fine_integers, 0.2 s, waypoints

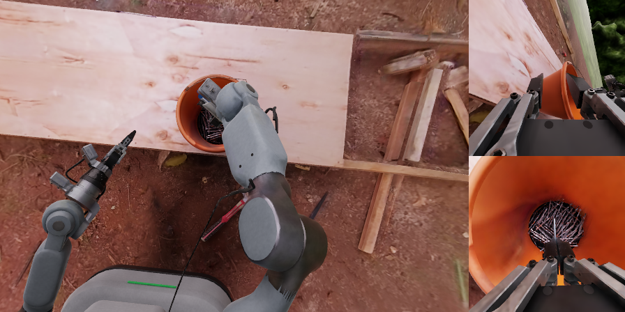R 606 -158 159, 7 20 -98, 84 -53 -5, 3. L 510 90 220, 84 -35 -42, 20 -52 83, 34. Camera 418 -228 1166, 7 0 -100, 11 -99 0
60573,-15796,15854,-26247,-14369,-2303,254,51010,8973,21977,19990,7994,9782,3445

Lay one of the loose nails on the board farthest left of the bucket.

59854,-12770,21748,-25823,-14700,-2406,0,52178,7335,22967,19329,8708,8904,2635
